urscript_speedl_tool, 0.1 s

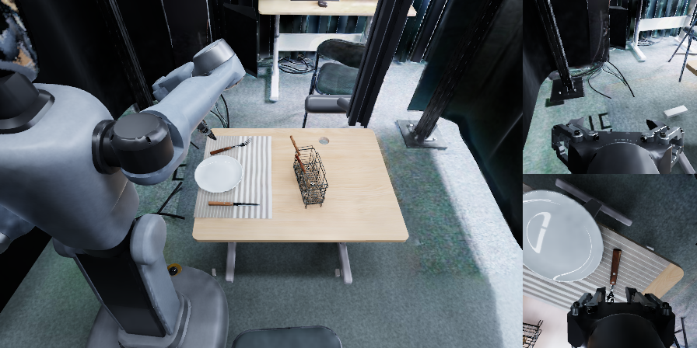R -204 915 956, 44 88 16, -45 7 89, 32. L -610 932 857, 17 61 78, 97 3 -24, 103. Camera 1019, 0 77 63, 100 0 0

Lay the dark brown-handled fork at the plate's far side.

halt
